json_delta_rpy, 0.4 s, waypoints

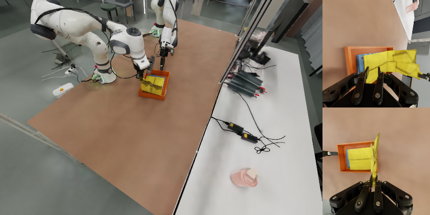R 432 -568 233, -4 14 -99, 31 -94 -14, 12. L 438 -261 117, 23 -68 -70, 21 -67 72, 33. Camera 873 -1142 877, -24 53 -81, 88 48 5

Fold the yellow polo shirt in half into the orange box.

{"right": {"position": {"x": -0.5, "y": 1.6, "z": 0.3}, "rotation": {"roll": 0.5, "pitch": -0.1, "yaw": 0.1}, "grip": 0.00}, "left": {"position": {"x": -3.7, "y": 10.5, "z": -0.9}, "rotation": {"roll": 0.7, "pitch": 1.4, "yaw": 0.7}}}
